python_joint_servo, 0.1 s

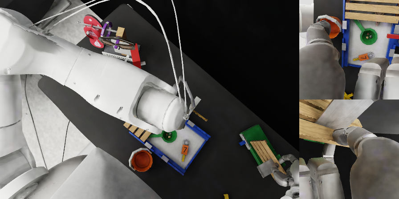R joints 102 -62 -31 79 -73 0 -9, 539 -348 157, 9 26 -96, -94 34 1, 3, tips -36 -93 189, -34 -102 189, -19 -80 96, 0 -82 92, 20 -87 81. L joints 136 -30 -34 112 -73 45 -6, 347 61 302, -18 42 -89, 73 -55 -41, 89, tips -56 52 199, -57 156 198, -17 78 100, 1 80 93, 21 83 84. Camera 261 25 998, 15 14 -98, 68 -73 0
right.servo_j([1.772, -1.077, -0.547, 1.387, -1.277, 0.007, -0.161])
right.gripper.move(0.003)
right.move_thumb(-0.036, -0.093, 0.189)
right.move_index(-0.034, -0.102, 0.189)
right.move_middle(-0.019, -0.080, 0.096)
right.move_ring(0.000, -0.082, 0.092)
right.move_little(0.020, -0.087, 0.081)
left.servo_j([2.369, -0.515, -0.589, 1.963, -1.275, 0.787, -0.105])
left.gripper.move(0.089)
left.move_thumb(-0.056, 0.052, 0.199)
left.move_index(-0.057, 0.156, 0.198)
left.move_middle(-0.017, 0.078, 0.100)
left.move_ring(0.001, 0.080, 0.093)
left.move_little(0.021, 0.083, 0.084)

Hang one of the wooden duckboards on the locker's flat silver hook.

right.servo_j([1.777, -1.087, -0.547, 1.394, -1.279, 0.008, -0.160])
right.gripper.move(0.017)
right.move_thumb(-0.039, -0.088, 0.192)
right.move_index(-0.035, -0.105, 0.191)
left.gripper.move(0.092)
left.move_index(-0.057, 0.155, 0.198)
